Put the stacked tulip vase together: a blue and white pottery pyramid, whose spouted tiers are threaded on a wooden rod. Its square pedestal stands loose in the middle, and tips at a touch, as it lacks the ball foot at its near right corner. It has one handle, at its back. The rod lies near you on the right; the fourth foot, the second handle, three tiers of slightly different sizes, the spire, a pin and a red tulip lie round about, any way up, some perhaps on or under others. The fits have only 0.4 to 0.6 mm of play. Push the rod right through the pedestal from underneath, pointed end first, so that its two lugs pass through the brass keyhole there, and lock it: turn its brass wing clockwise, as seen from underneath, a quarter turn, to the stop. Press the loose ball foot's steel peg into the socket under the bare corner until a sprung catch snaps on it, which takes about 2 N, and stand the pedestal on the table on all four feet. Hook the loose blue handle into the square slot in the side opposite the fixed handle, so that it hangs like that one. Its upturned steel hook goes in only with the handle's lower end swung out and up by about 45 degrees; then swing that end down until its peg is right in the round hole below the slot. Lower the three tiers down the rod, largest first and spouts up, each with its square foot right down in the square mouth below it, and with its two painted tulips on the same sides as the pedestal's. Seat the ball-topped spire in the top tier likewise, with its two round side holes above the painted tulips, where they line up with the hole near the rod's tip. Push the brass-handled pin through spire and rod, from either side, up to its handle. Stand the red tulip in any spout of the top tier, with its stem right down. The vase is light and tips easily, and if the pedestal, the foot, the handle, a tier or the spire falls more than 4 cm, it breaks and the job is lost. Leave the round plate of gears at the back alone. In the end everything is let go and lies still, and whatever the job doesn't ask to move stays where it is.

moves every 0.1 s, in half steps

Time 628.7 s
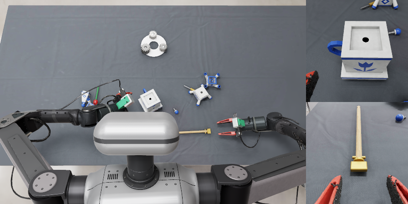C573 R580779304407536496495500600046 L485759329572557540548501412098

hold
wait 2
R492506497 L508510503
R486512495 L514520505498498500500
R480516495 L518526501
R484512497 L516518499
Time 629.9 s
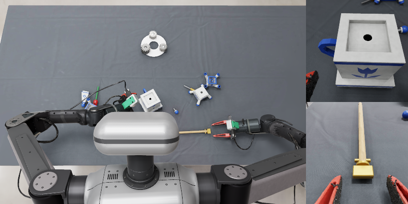C573 R575784303407536496496501600046 L490767331571557540549500413098

R480508497 L522514507
R476508496 L525516510
R482506497 L522510505
R484506499 L522510505
R482506499 L523514510
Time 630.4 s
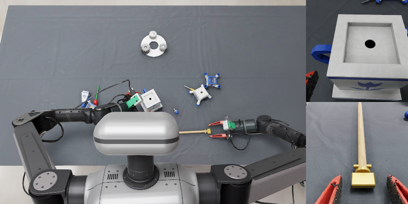C573 R571786303407536496496500600046 L495771334571557540549500413098

R482504497 L522514507
R484504497 L520508503498502500488
R488504499 L516506503498500500488
R492502499500500500460 L512502503498500500460
R494500498500500500460 L506500500500500500460
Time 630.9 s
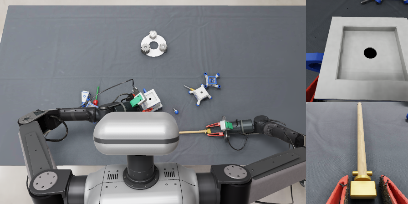C573 R569786303407536496496500600028 L498773335572557540548500413071

R496500498500500500469 L502500500500500500460
R498500498500500500477 L502500500500500500460
R498500498500500500477 L502500500500500500460
R498500498500500500477 L502500500500500500460
R500488500 L500496500
